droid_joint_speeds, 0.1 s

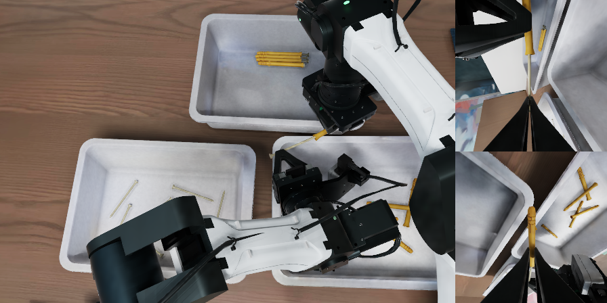R joints 27 122 111 -86 -6 81, 339 -62 147, -14 4 -99, -82 -57 9, 7. L joints -67 109 61 -36 -73 8, 283 15 146, 88 36 -29, -28 -9 -96, 2. Camera -5 10 873, 37 12 -92, 8 -99 -10

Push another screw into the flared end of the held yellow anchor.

[-0.01, -0.05, -0.10, 0.04, -0.14, 0.19, 0.98, 0.00, 0.00, 0.00, -0.01, 0.01, -0.01, 1.00]
